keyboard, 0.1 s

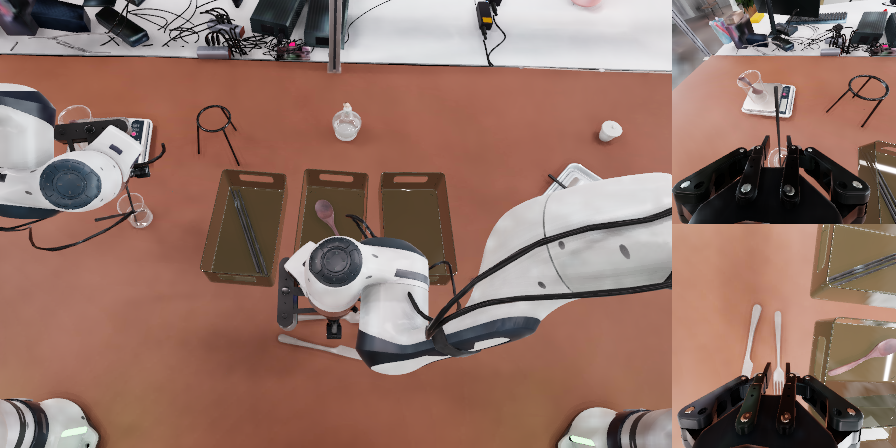R 12 891 250, 0 100 10, -1 -10 100, 27. L -437 794 513, -27 78 57, 96 14 25, 31. Camera 961, 2 89 45, 100 -2 0

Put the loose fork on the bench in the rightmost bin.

R> a2 f2 s1 x1
